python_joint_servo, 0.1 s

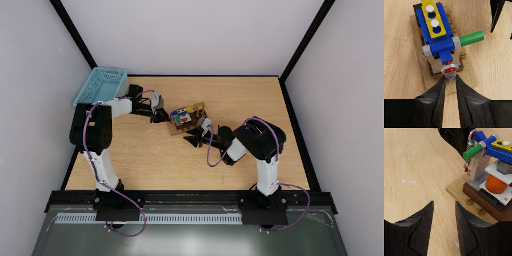R joints 37 117 28 86 -30 1, 288 19 84, 39 92 -3, 92 -39 -3, 30. L joints -7 114 70 -22 69 66, 377 111 93, 3 -94 -34, -100 -2 -3, 13. Camera -119 -3 849, 50 0 -86, 0 -100 0
right.servo_j([0.652, 2.050, 0.497, 1.502, -0.522, 0.015])
right.gripper.move(0.030)
left.servo_j([-0.127, 1.997, 1.217, -0.382, 1.203, 1.155])
left.gripper.move(0.013)

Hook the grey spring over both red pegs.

right.servo_j([0.651, 2.055, 0.499, 1.530, -0.523, 0.018])
left.servo_j([-0.119, 2.028, 1.214, -0.385, 1.205, 1.149])
left.gripper.move(0.000)
